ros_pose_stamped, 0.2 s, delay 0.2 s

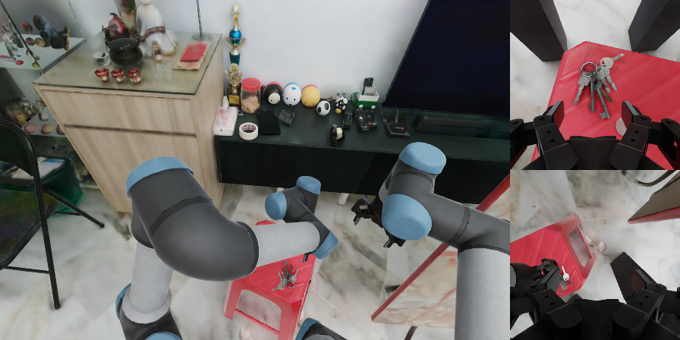R 327 -257 329, -1 0 -100, -69 -72 1, 85. L 355 -77 81, -42 5 -91, 12 99 0, 67. Camera -64 55 963, 68 3 -73, 8 -100 3
right_pose: {position: {x: 0.3268, y: -0.2575, z: 0.3294}, orientation: {x: 0.928, y: -0.372, z: -0.006, w: 0.002}}
right_gripper: {position: 0.0849}
left_pose: {position: {x: 0.3550, y: -0.0770, z: 0.0811}, orientation: {x: -0.059, y: -0.975, z: -0.012, w: 0.215}}
left_gripper: {position: 0.0668}

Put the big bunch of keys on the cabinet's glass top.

right_pose: {position: {x: 0.3267, y: -0.2574, z: 0.3292}, orientation: {x: 0.928, y: -0.372, z: -0.006, w: 0.002}}
left_pose: {position: {x: 0.3389, y: -0.0751, z: 0.0591}, orientation: {x: -0.040, y: -0.976, z: -0.008, w: 0.215}}
left_gripper: {position: 0.0206}
